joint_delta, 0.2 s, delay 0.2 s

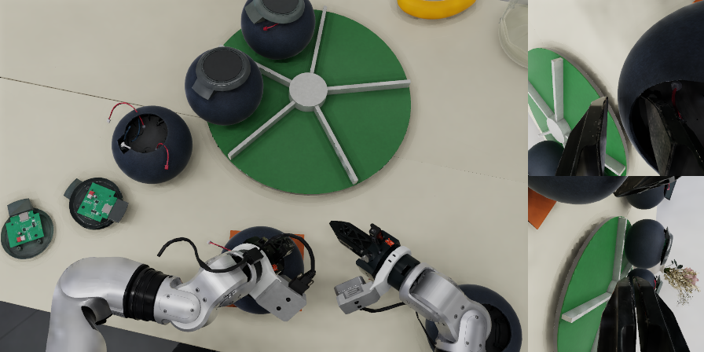R joints -32 -42 2 13 -37 -60 38, 324 -95 133, 47 79 -39, 12 38 92, 0. L joints -65 35 -66 -31 38 52 -69, 280 -22 100, 46 -39 -80, -63 49 -60, 25. Camera 140 -23 842, 32 7 -95, 21 -98 0

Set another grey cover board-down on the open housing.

R500499500500500500500500 L481536527418507546437501
